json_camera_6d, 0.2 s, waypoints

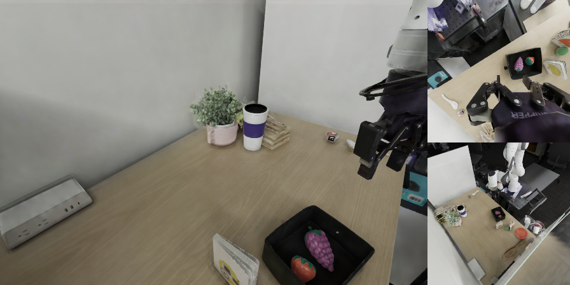R 294 48 362, 3 88 48, -95 17 -27, 66. Camera 458, -3 -84 -54
{"arm": {"position": [0.294, 0.048, 0.362], "rotation": [0.321, 0.443, -0.837, -0.947, 0.174, -0.271], "gripper": 0.066}}

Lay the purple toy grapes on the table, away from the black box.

{"arm": {"position": [0.233, 0.106, 0.375], "rotation": [0.125, 0.515, -0.848, -0.992, 0.088, -0.093], "gripper": 0.066}}
